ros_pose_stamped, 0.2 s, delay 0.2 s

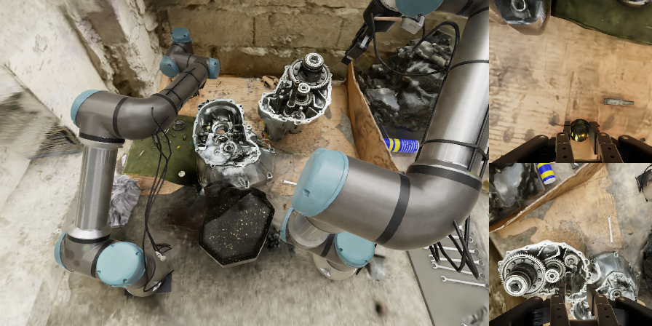R 462 -347 471, 13 22 -97, -86 51 0, 31. L 808 170 16, 0 0 -100, 0 100 0, 27. Camera -135 -19 986, 48 -2 -88, -7 -100 -2
right_pose: {position: {x: 0.4616, y: -0.3474, z: 0.4713}, orientation: {x: -0.493, y: 0.860, z: 0.065, w: 0.114}}
right_gripper: {position: 0.0309}
left_pose: {position: {x: 0.8076, y: 0.1702, z: 0.0162}, orientation: {x: 0.000, y: -1.000, z: -0.002, w: 0.000}}
left_gripper: {position: 0.0275}

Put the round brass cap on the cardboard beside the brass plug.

right_pose: {position: {x: 0.4616, y: -0.3474, z: 0.4712}, orientation: {x: -0.493, y: 0.860, z: 0.065, w: 0.114}}
right_gripper: {position: 0.0304}
left_pose: {position: {x: 0.8064, y: 0.1700, z: 0.0146}, orientation: {x: 0.000, y: -1.000, z: -0.002, w: 0.000}}
left_gripper: {position: 0.0460}
